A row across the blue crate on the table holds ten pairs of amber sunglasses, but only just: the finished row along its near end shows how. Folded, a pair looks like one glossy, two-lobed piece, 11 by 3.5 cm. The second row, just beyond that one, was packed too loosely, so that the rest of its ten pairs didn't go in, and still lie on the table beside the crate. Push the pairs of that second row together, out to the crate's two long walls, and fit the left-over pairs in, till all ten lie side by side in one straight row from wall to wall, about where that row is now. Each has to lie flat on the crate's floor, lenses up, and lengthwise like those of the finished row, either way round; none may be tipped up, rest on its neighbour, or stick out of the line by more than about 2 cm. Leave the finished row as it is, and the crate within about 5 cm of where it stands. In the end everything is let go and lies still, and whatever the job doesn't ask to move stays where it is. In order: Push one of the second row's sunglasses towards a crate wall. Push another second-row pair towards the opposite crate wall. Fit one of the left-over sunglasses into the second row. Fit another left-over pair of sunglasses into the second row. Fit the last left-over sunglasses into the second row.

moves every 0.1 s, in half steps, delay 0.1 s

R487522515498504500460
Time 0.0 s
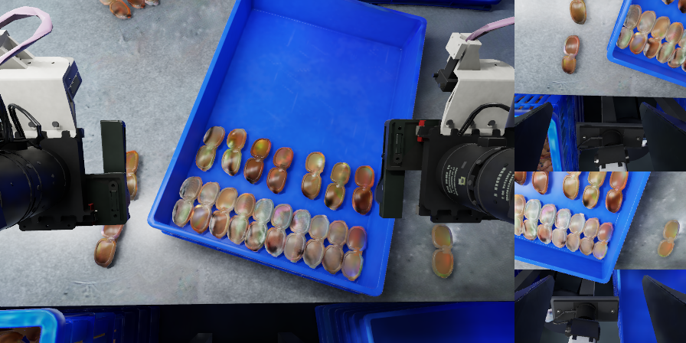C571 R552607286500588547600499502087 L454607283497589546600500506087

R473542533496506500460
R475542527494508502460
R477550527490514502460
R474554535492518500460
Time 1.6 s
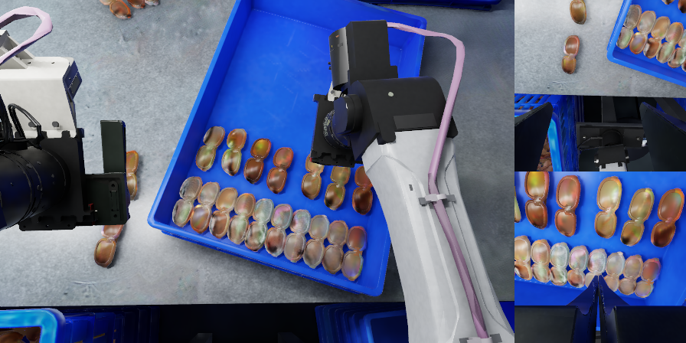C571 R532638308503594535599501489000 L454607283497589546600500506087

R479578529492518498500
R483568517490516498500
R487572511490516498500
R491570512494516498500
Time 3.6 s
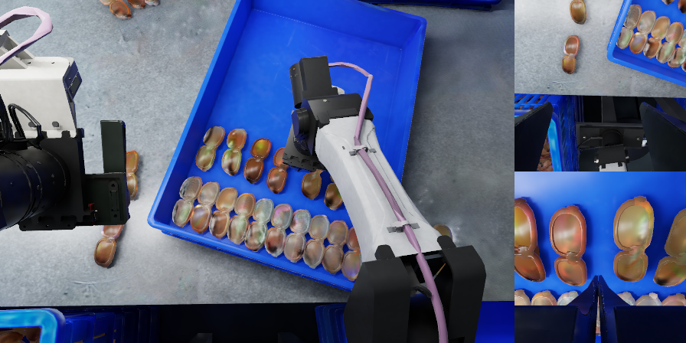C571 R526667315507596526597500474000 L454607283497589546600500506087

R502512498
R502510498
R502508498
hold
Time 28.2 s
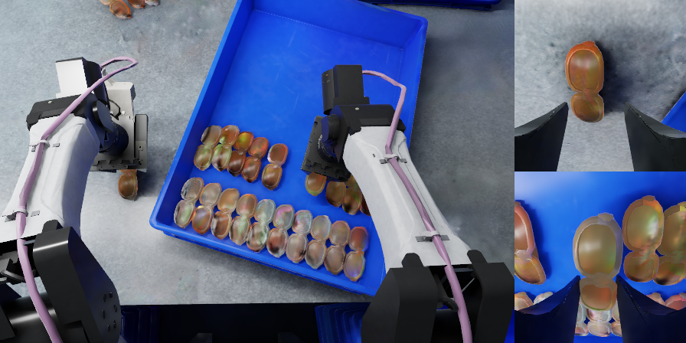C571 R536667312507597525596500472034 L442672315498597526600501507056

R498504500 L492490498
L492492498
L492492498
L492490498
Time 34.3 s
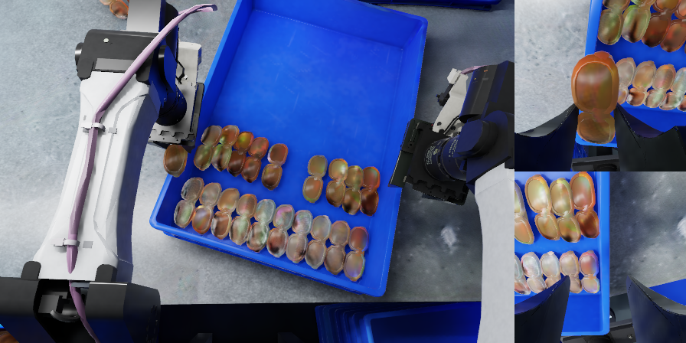C571 R569641298511595531595499469055 L474644315505597522599498489034

R551474470510492496500 L568468507510498504490
R564474465510494496500 L576472505508498504490
R549474472510494496500 L564480505506498502490
R537474476510492496500 L562492505502498504490
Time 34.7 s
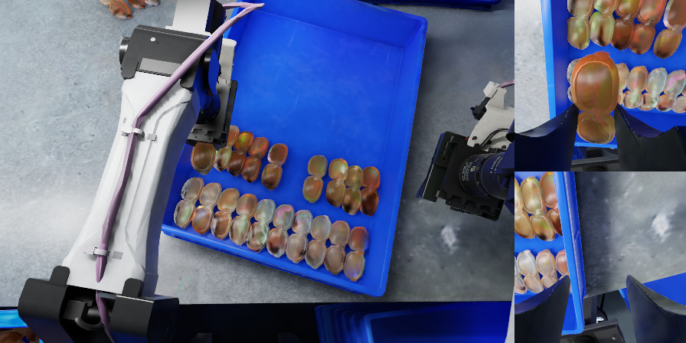C571 R580640293512594533595499469055 L486641316506596526599498485034

R533476479510492496500 L566500505
R537476478510494496500 L576500507502498504490
R529476483510494496500 L566498507
R510476490508494498500 L564500505502498504490
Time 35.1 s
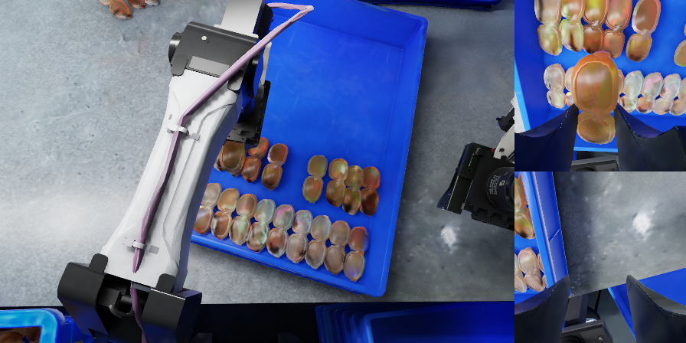C571 R588640289511593534595499470055 L498641316506597525598498483034

R498476498508494498500 L566506507502498504490
R494476502508496498500 L574512509502500504490
R494476500508498496500 L562512505
R496478500506498496500 L558522505502500504490
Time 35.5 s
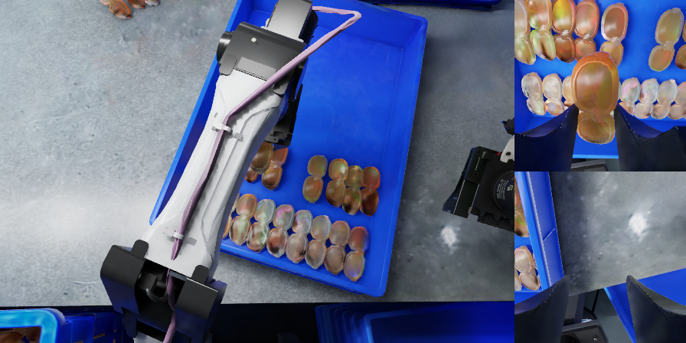C571 R589640288510593535596500471055 L510642317507597525598498479034

R496478500506498496500 L558532505504498504490
R496480500506498498500 L564542509504500504490
R496484500 L552536504504500506490
R498490500 L538550502502500506490
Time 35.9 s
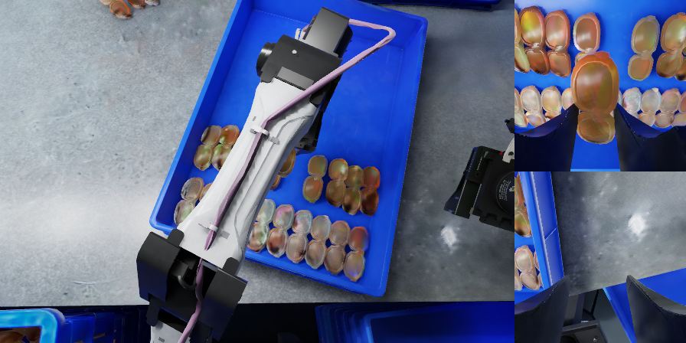C571 R589638288511592537596500472055 L520648317508597524597498476034

R500496500 L528556507504498504490
L518568499500500506490
L512566493498500508490
L508548490498500508490
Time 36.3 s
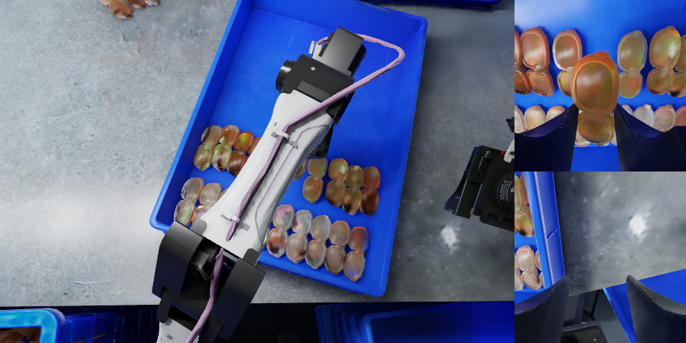C571 R588637288511592538596500472055 L526656319510596526597497475034

L504542492498500508490
L500542494500498506490
L496544494500498508490
L494538490498500508490
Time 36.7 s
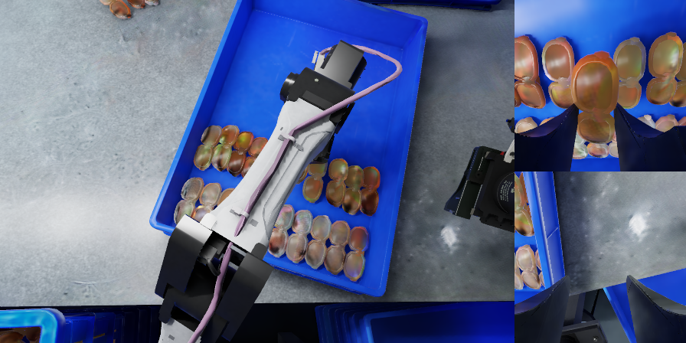C571 R588637288511592538596500472055 L528662319510596526596497473034

L496528494500500506490
L498526494500500506490
L496526492500500506490
L498526494500502506490
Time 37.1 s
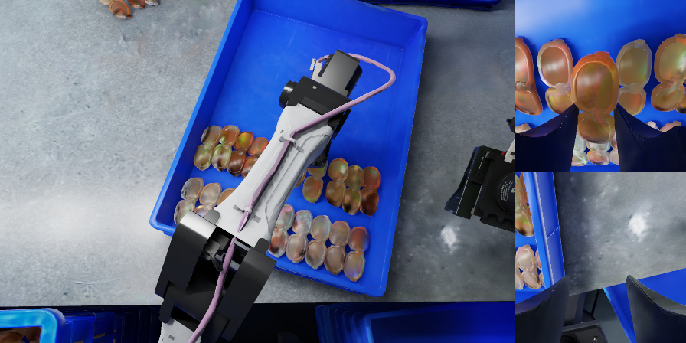C571 R588637288511592538596500472055 L527666318509596526596498473034

L496522492498502506490
L498514494500500506490
L498514494500500506490
L498514494500500506490
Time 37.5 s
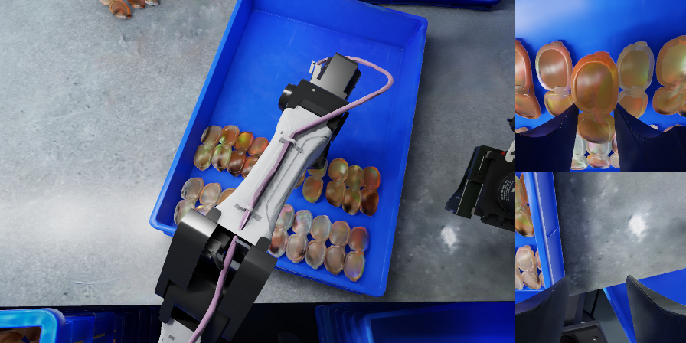C571 R588637288511592538596500472055 L527667318509596526596498473034

L498514494500500506490
L498512494500500506490
L498510494
L496508498
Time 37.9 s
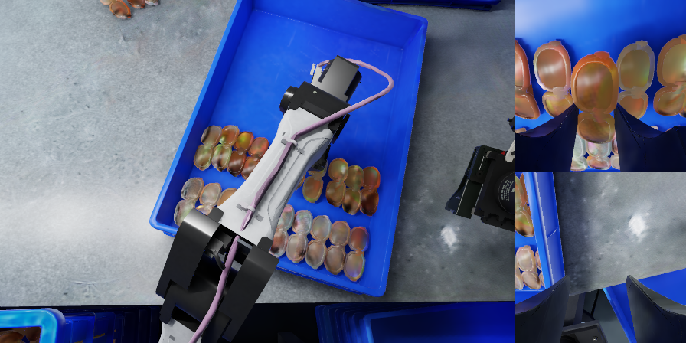C571 R588637288511592538596500472055 L527668318508596526596499473034

L496506500
hold
hold
hold
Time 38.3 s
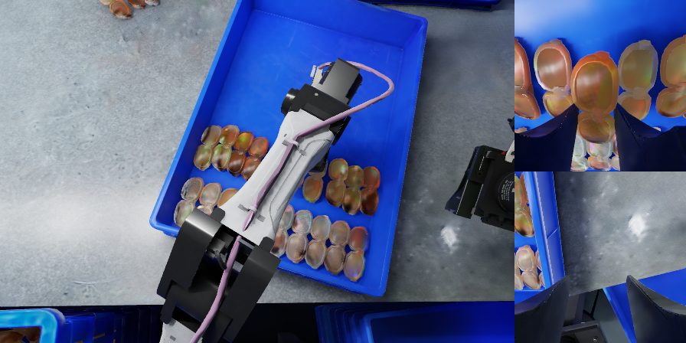C571 R588637288511592538596500472055 L527669318507596526596500473034

L498512500
L498524500500498500490
L496530498
L496528498
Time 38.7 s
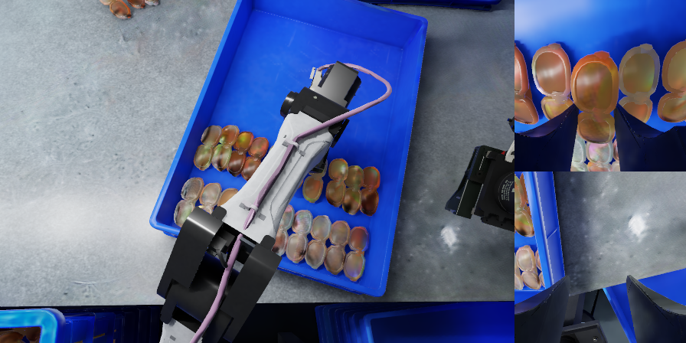C571 R588637288511592538596500472055 L527671318507596526596500473034

L498522498
L498518500
L498512500
L498514500
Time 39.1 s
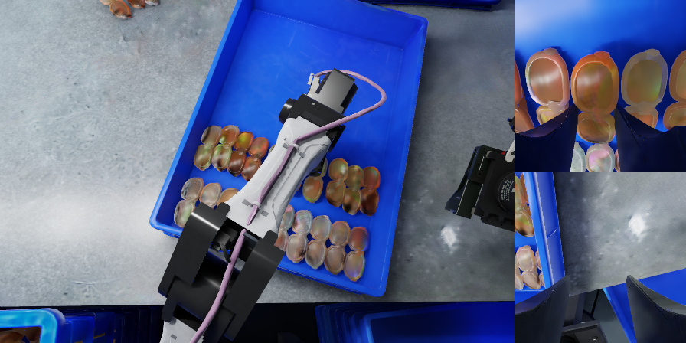C571 R588637288511592538596500472055 L527675318507596526596501473034

L498516500
L498516500
L498512498
L498504498
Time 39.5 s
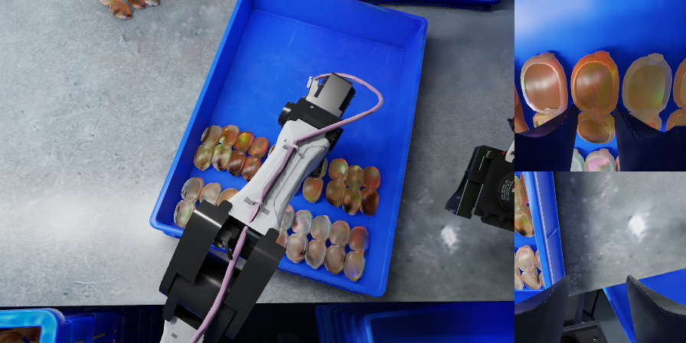C571 R588637288511592538596500472055 L527678318507596526596501473034

hold
hold
L500500500500498498514
L500500500500498498508
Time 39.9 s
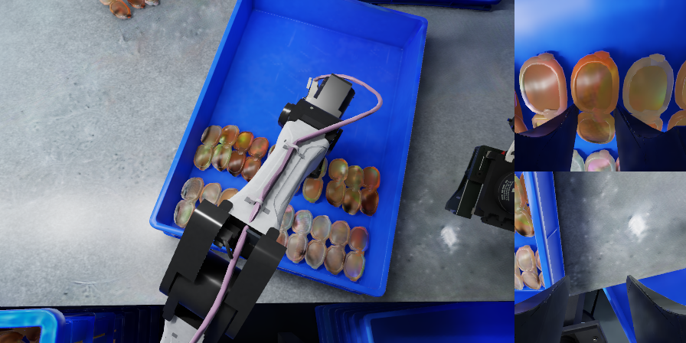C571 R588637288511592538596500472055 L527678318507596526596501473035

L500498500500498500505
hold
hold
hold
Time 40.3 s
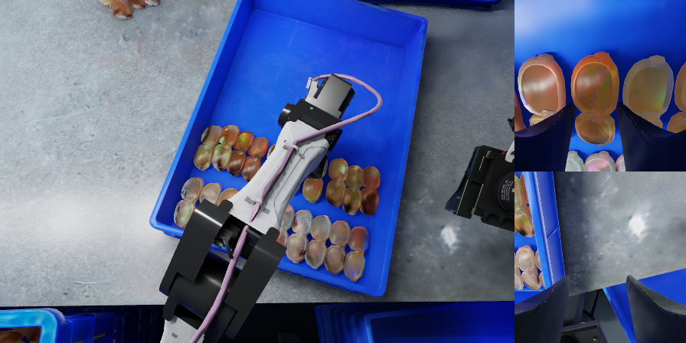C571 R588637288511592538596500472055 L527678318507596526596501474043

hold
L498494498
L498488498
L498462500
L500436500
L505392512510502494500
L511356527521502489500
L497330522525502489500
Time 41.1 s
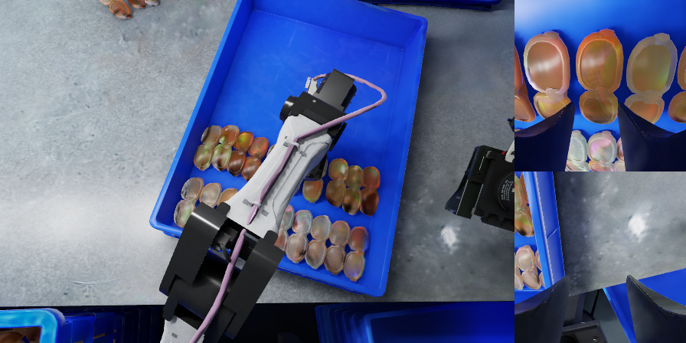C571 R588637288511592538596500472055 L525673314503598521597502474043

L499354522525502489500
L489346522529502487500
L453356512525504489514
L424354505524504491514
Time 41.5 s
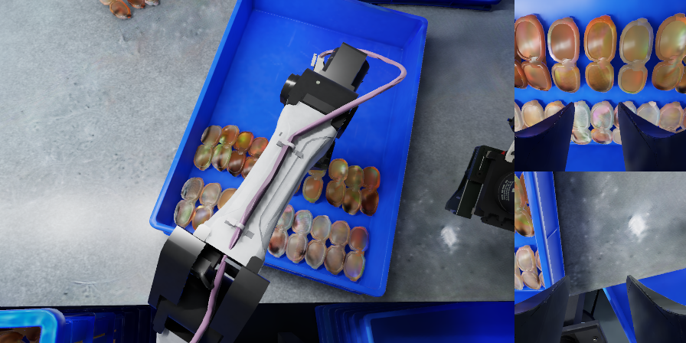C571 R588637288511592538596500472055 L524656315506596526597501474045

L426376507524504491509
L446410502520506493500
L466450492512508495500
L478474495506508496500
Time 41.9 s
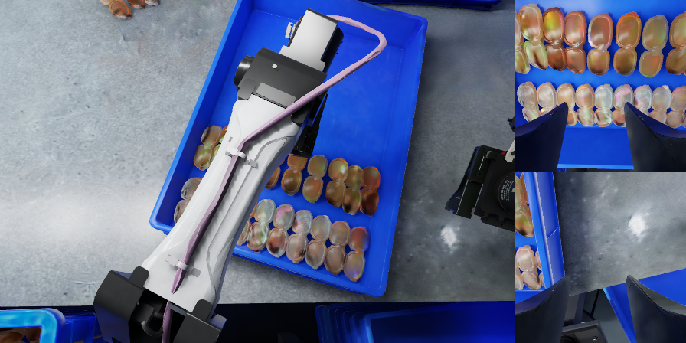C571 R588637288511592538596500472055 L513641316508593535597501475056

L478472497506506496500
L482462499510504494500
L482458497510504492500
L482456497512504493500
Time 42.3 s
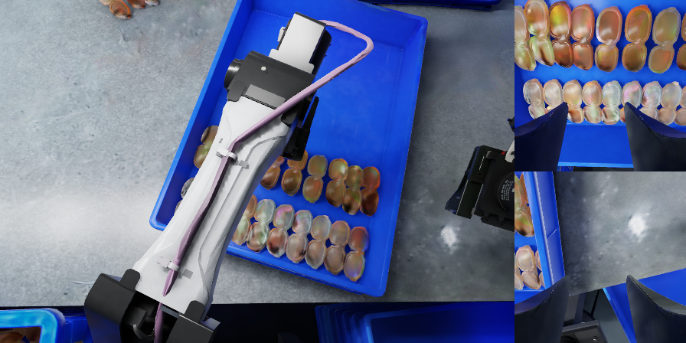C571 R588637288511592538596500472055 L510642315507594534597502474056

L486458499510504492500
L492462500510506494500
L496466500508506494500
L498466500508504494500
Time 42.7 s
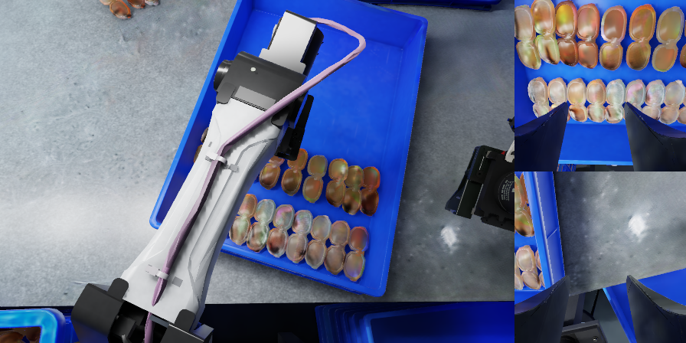C571 R588637288511592538596500472055 L508641315507594535597502474056

L498466500508504492500
L498466500508504492500
L498470500508504494500
L500480500506502496500
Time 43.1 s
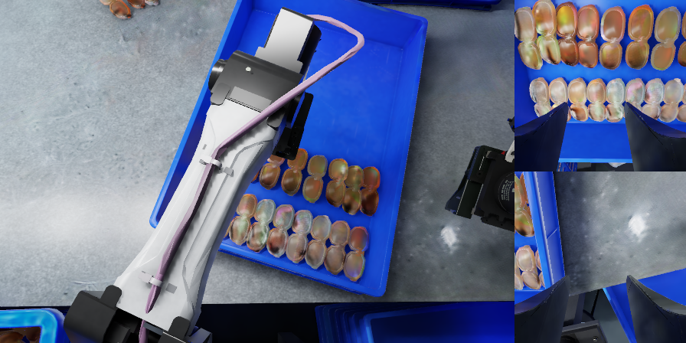C571 R588637288511592538596500472055 L508638315509593536596501473056

L502494500
L502504500
L500506500
L500504502
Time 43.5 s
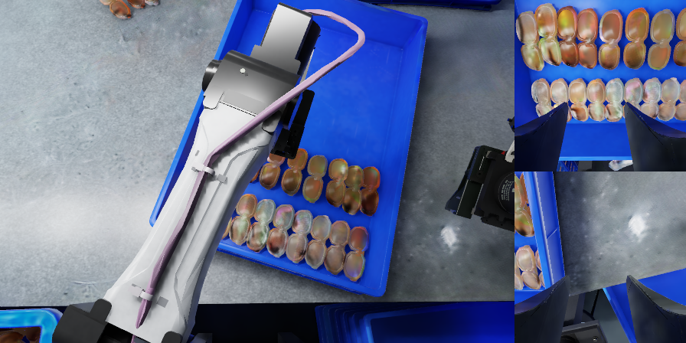C571 R588637288511592538596500472055 L508636314511592538596500472056

hold
hold
hold
hold
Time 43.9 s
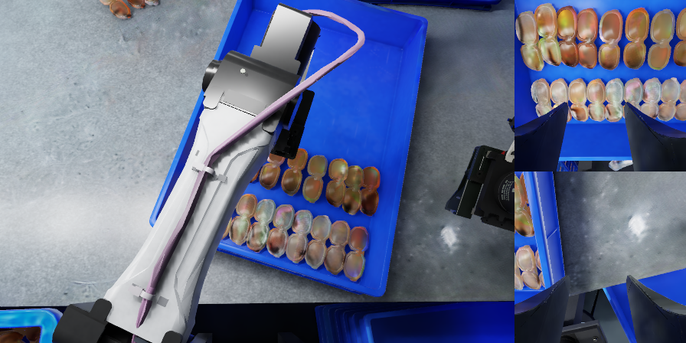C571 R588637288511592538596500472055 L508636314511592538596500472056

hold
hold
hold
hold
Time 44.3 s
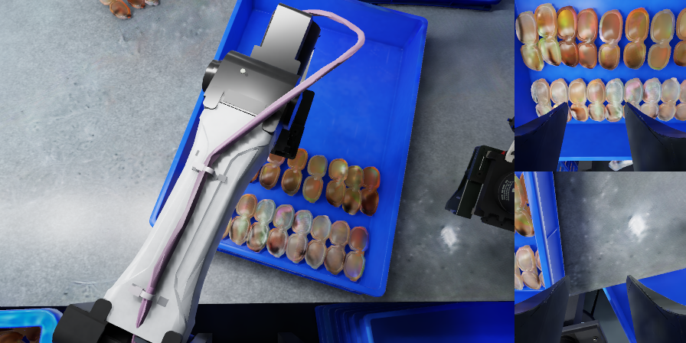C571 R588637288511592538596500472055 L508636314511592538596500472056

hold
hold
hold
hold
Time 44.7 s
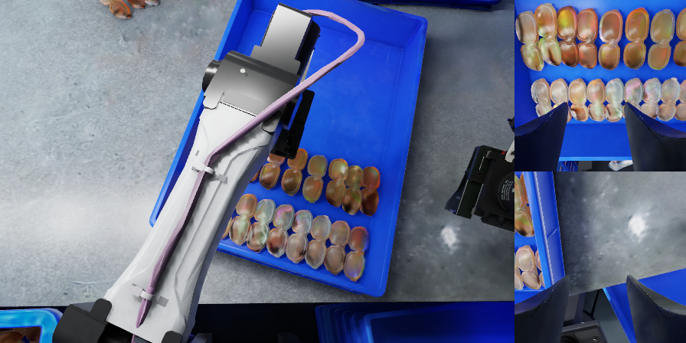C571 R588637288511592538596500472055 L508636314511592538596500472056

done
